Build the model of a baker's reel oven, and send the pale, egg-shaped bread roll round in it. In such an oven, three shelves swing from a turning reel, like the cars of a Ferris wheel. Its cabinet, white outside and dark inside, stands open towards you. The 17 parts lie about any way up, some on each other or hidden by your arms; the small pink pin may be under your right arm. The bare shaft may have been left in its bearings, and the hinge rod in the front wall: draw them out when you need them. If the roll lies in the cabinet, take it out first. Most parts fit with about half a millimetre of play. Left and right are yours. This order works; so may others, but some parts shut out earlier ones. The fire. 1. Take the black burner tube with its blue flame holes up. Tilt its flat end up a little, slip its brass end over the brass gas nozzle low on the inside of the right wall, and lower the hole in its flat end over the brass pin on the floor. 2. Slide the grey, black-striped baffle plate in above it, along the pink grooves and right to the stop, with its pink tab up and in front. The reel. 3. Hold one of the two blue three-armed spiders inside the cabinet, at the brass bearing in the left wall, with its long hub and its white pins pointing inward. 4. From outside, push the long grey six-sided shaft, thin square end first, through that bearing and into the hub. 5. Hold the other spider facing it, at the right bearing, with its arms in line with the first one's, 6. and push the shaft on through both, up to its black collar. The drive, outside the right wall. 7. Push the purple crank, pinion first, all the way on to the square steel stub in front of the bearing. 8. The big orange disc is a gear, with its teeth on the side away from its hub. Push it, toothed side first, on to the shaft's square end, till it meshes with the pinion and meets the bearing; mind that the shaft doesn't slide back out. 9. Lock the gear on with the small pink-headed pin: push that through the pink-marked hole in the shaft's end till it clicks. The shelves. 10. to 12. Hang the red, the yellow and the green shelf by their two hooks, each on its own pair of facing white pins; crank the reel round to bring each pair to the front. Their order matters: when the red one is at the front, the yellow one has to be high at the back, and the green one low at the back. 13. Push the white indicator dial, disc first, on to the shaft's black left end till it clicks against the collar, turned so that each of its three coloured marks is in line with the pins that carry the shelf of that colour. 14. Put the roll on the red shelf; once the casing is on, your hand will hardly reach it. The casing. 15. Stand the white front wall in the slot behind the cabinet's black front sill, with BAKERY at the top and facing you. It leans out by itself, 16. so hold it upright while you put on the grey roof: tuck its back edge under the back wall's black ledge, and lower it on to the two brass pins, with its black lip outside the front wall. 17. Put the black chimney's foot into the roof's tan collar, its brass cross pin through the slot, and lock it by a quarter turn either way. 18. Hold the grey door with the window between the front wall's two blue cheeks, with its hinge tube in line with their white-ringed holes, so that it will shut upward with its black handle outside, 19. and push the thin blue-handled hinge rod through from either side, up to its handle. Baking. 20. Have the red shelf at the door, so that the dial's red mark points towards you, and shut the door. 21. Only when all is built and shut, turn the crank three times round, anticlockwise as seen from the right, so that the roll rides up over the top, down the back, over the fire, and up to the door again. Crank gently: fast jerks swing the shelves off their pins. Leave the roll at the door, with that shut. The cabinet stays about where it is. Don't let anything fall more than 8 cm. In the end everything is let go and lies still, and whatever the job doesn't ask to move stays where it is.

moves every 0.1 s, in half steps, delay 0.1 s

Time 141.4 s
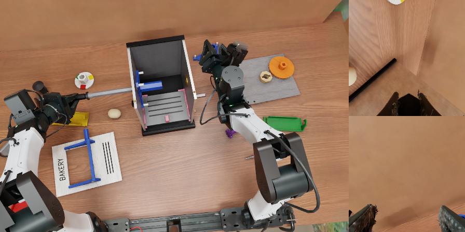C570 R528678374482505598586550513054 L413700337538557573488425565019

R551632540484520467500
R549630540485520465500
R547628544491520461500
R549620540488520467500
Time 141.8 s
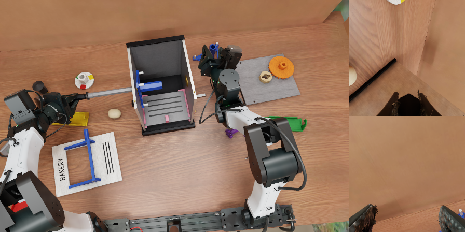C570 R528689378483505598591538514054 L413700337538557573488425565019

R552636534487520465500
R552634532491520463500
R554646534491520461500
R554634526484520467500
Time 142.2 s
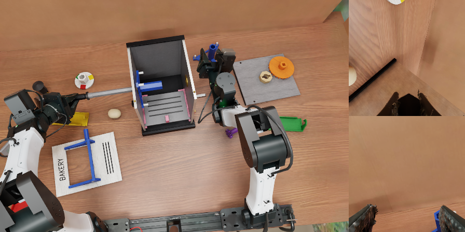C570 R527698381483503598595525516054 L413700336538557573488425565019

R555608522484522475500
R555594520490520477500
R555604520490520475500
R555622518486522475500
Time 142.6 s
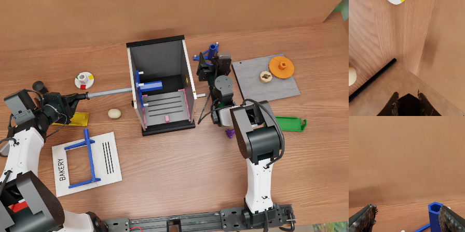C570 R528705382483502599597516516054 L413700336538557573488425565019

R555622516484522475500
R555606514485522479500
R555596514487522481500
R555592512487522483500
